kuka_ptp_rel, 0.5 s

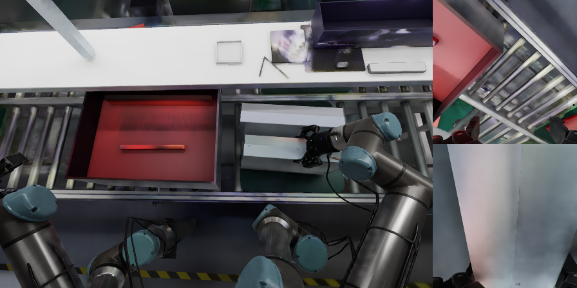R joints 53 -109 119 -82 -66 233, 361 -271 252, 2 50 -87, -100 7 2, 86. L joints 120 -121 107 -106 -84 -10, 249 629 461, 39 34 -86, -66 75 0, 88. Camera 156 -27 1037, 28 7 -96, 2 -100 -7

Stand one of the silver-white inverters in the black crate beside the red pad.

R: PTP_REL {A1 0.74, A2 -0.73, A3 -3.86, A4 4.26, A5 0.22, A6 0.78}
R: GRIP(45.3)
